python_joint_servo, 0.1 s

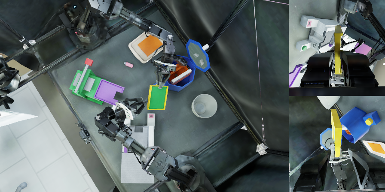R joints 22 28 -11 -59 109 -117, 26 -46 227, 93 -12 -36, -22 59 -78, 39. L joints 38 22 1 -72 70 -10, 129 -30 219, -60 -70 -38, 12 -55 82, 9. Camera -63 -163 1283, 10 12 -99, 83 -56 1
right.servo_j([0.385, 0.491, -0.189, -1.037, 1.900, -2.043])
right.gripper.move(0.039)
left.servo_j([0.657, 0.376, 0.021, -1.264, 1.218, -0.177])
left.gripper.move(0.009)

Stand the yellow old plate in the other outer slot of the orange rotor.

right.servo_j([0.356, 0.475, -0.149, -1.041, 1.865, -2.034])
right.gripper.move(0.040)
left.gripper.move(0.000)
